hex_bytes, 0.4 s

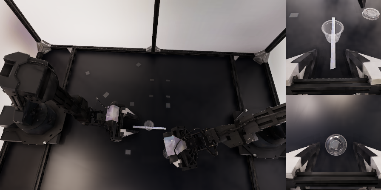R 109 742 99, -47 88 -9, -20 0 98, 60. L -27 759 212, 90 44 -3, -4 1 -100, 53. Camera 782, 0 91 43, 100 0 0

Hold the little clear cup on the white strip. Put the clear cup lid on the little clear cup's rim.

8057FB8018008008000218048018308008008001AA
